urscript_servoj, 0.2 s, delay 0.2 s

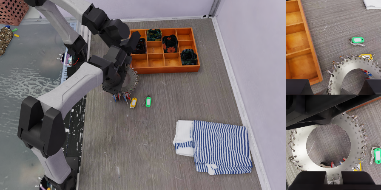R joints 59 108 88 -52 -3 -8, 200 28 87, 12 29 -95, 92 -39 0, 1. L joints -28 70 47 -34 1 -10, 240 165 94, 48 -28 -83, -35 -93 11, 27. Camera 291 -361 832, 3 45 -89, 100 -7 0
servoj([1.0298, 1.8925, 1.5426, -0.9046, -0.0441, -0.1345]) # right
rq_move(251) # right
servoj([-0.4922, 1.2150, 0.8275, -0.5878, 0.0157, -0.1720]) # left
rq_move(163) # left

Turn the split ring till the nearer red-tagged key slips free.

servoj([1.0147, 1.6062, 1.1653, -0.4394, -0.0784, -0.1061]) # right
rq_move(255) # right
servoj([-0.4984, 1.2180, 0.8299, -0.6067, 0.0121, -0.1663]) # left
rq_move(255) # left
